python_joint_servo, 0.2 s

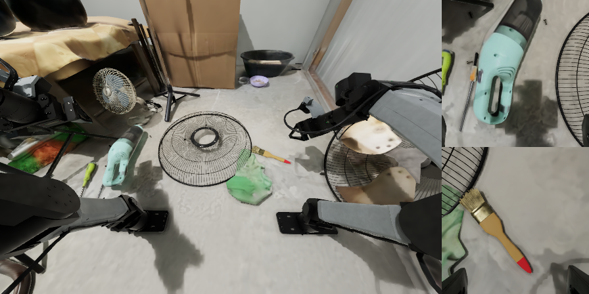R joints -11 72 67 -61 -19 -30, 288 -307 191, 43 25 -87, 42 -91 -5, 72. L joints 44 71 95 -86 12 15, 202 453 311, 47 16 -87, 42 -91 6, 98. Camera -69 -3 548, 62 2 -78, 1 -100 -1
right.servo_j([-0.187, 1.264, 1.167, -1.064, -0.329, -0.529])
right.gripper.move(0.072)
left.servo_j([0.763, 1.245, 1.665, -1.508, 0.214, 0.259])
left.gripper.move(0.098)

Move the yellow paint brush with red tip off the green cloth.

right.servo_j([-0.156, 1.290, 1.056, -0.908, -0.421, -0.690])
right.gripper.move(0.058)
left.servo_j([0.943, 1.221, 1.633, -1.511, 0.291, 0.317])
